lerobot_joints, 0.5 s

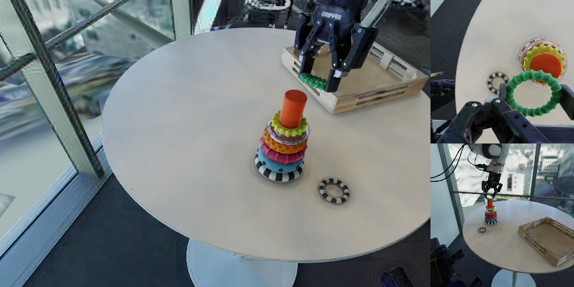R joints 12 16 -3 -108 17 114 98, 561 150 224, -19 22 -96, 97 -8 -21, 63. Camera 285 501 500, 61 -34 -72, -49 -87 0
{"j1.pos": 12.1, "j2.pos": 16.3, "j3.pos": -2.9, "j4.pos": -107.6, "j5.pos": 16.6, "j6.pos": 114.1, "j7.pos": 98.2, "grip.pos": 71}

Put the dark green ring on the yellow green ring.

{"j1.pos": 11.7, "j2.pos": 21.2, "j3.pos": -2.3, "j4.pos": -103.2, "j5.pos": 18.6, "j6.pos": 113.8, "j7.pos": 97.7, "grip.pos": 26}
